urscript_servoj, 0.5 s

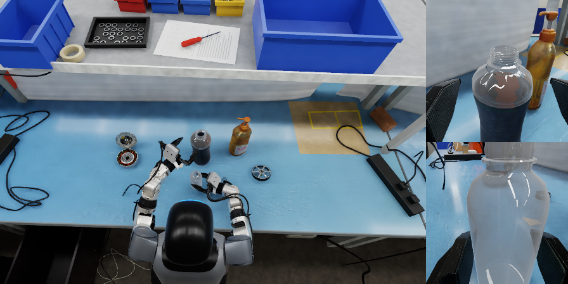R joints -28 -14 10 24 7 -5 57, 310 19 62, 33 94 -9, 94 -33 0, 49. L joints -38 17 0 -19 -26 43 -14, 386 46 229, 80 -60 0, -60 -80 1, 81. Camera -93 -47 1066, 51 0 -86, 4 -100 3
servoj([-0.4914, -0.2361, 0.1666, 0.4169, 0.1287, -0.0876, 0.9903]) # right
rq_move(103) # right
servoj([-0.6583, 0.2976, -0.0068, -0.3279, -0.4544, 0.7516, -0.2492]) # left
rq_move(1) # left

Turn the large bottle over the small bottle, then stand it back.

servoj([-0.4923, -0.2357, 0.1666, 0.4182, 0.1287, -0.0894, 0.9899]) # right
rq_move(234) # right
servoj([-0.8763, 0.2004, -0.0845, 0.0296, -0.3613, 0.6035, -0.2391]) # left
rq_move(0) # left
